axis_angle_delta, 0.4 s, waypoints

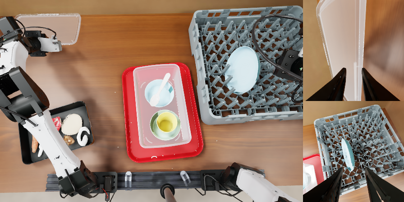R 320 -346 319, 61 -17 -77, -28 -96 0, 42. L 588 489 45, 65 -4 -76, -76 1 -65, 30. Camera 65 29 789, 30 -1 -95, -2 -100 0

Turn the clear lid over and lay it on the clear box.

right position: 0.0 0.0 0.0; rotation: 0.61 0.44 -0.67 0.1; gripper: 4.2
left position: 1.1 -0.4 4.6; rotation: 0.04 -0.97 -0.24 6.5; gripper: 3.0
